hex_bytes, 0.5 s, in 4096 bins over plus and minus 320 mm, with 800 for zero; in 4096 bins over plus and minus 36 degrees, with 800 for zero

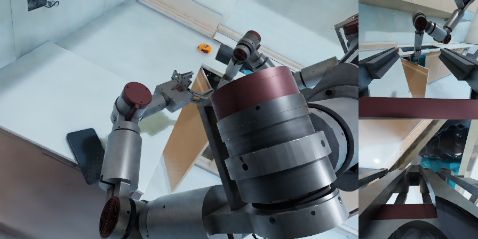R 469 698 983, 22 89 39, 42 -45 79, 0. L 258 465 704, 67 2 75, 75 -2 -67, 81. Camera 621, 25 66 71, 94 -35 0

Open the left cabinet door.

8327E279D8517D1852FE8800800800800800800001
